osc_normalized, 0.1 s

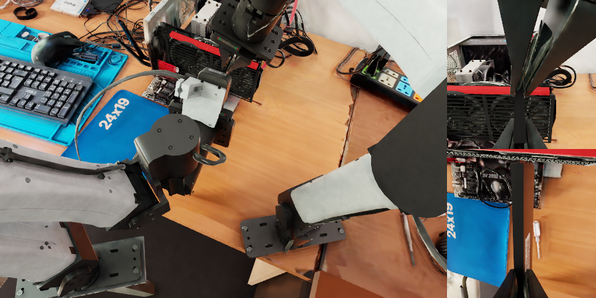R 262 -102 213, 21 22 -95, -48 -83 -29, 8. L 225 -78 191, 87 -50 -2, -50 -87 -1, 7. Camera -93 1 564, 47 -15 -87, -19 -98 7

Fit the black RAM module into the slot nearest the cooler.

[0.000, 0.000, 0.000, 0.000, 0.000, 0.000, 1.00, 0.001, 0.001, 0.005, -0.005, -0.005, 0.001, 0.60]
